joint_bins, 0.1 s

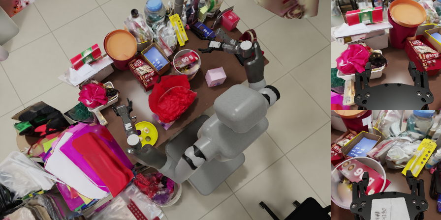R joints -2 23 25 -121 5 49 53, 468 -276 264, 82 45 -36, 49 -87 3, 70. L joints 5 15 -29 -126 -4 50 -46, 461 315 281, 92 -27 -28, -29 -96 -2, 70. Camera 8 364 1467, 22 -17 -96, -62 -78 0

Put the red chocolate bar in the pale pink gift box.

134 138 120 135 129 125 137 255 128 128 128 128 128 128 128 255
